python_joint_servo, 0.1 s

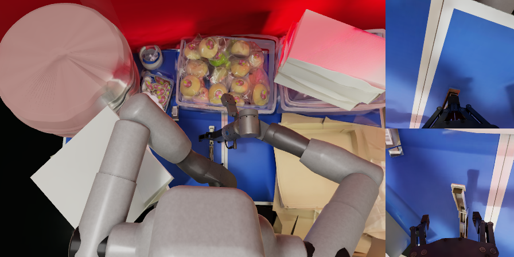R joints 51 37 -84 -97 141 33 -51, 316 -18 63, -6 39 -92, 7 -91 -40, 72. L joints -83 -9 135 -106 -15 52 -36, 214 -32 23, 21 1 -98, -39 92 -7, 0. Camera 123 34 1162, 21 1 -98, 7 -100 0
right.servo_j([0.890, 0.651, -1.467, -1.693, 2.461, 0.568, -0.895])
right.gripper.move(0.072)
left.servo_j([-1.451, -0.161, 2.348, -1.843, -0.258, 0.904, -0.624])
left.gripper.move(0.000)

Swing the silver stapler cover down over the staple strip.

right.servo_j([0.774, 0.679, -1.322, -1.529, 2.281, 0.746, -0.543])
